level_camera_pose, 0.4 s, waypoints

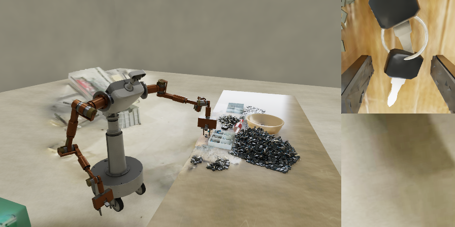R -509 1319 1386, 12 99 -10, -61 -1 -79, 84. L 310 832 1754, -1 100 0, -95 -1 31, 40. Base. Camera 844, 0 34 94, 100 0 0
R373830596512599490439499421084 L578708689499600500405499531040 B500500500

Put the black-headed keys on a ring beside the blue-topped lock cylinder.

L577698689499600501405499532039
